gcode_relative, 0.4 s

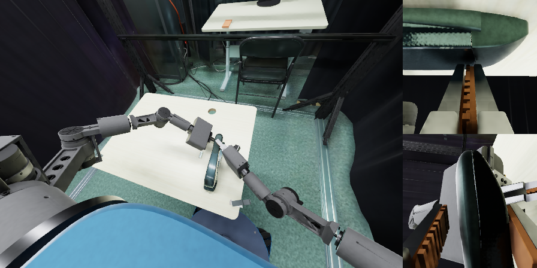R 445 149 102, 54 84 -7, 8 -14 -99, 33. L 479 171 32, 11 -78 -61, 99 14 0, 0. Base. Head 27 60. Camera 184 27 625, 45 34 -83, 42 -90 -15

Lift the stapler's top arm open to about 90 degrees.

T1 G91 G1 X-9.1 Y-2.0 Z19.0 A1.2 B-7.8 C2.2 S31.5
